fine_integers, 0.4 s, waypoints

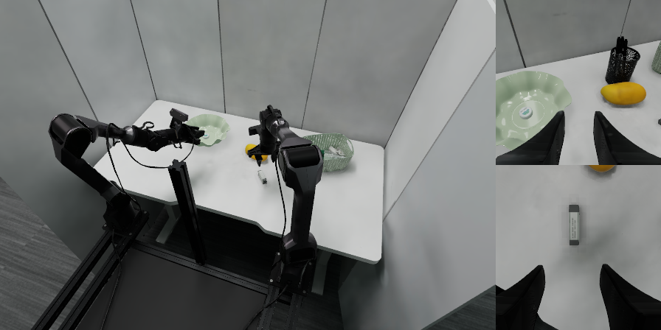R 328 -117 145, 10 5 -99, 62 -79 2, 50. L 347 159 199, 84 -35 -42, -38 -92 2, 26. Camera -412 -293 945, 64 21 -74, 32 -95 0
32759,-11670,14530,-29489,-10171,-1687,4952,34691,15866,19917,24254,-4647,15513,2556

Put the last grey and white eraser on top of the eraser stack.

done
